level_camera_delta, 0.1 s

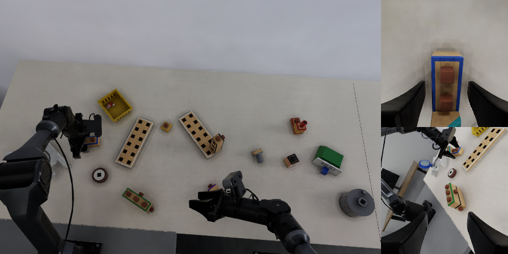R 26 790 107, -90 38 22, 44 76 47, 55. L -383 944 335, 0 100 -1, 11 -1 -99, 57. Camera 966, 0 92 39, 100 0 0

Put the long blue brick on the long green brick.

R500500500500500500501 L500500500500500500499
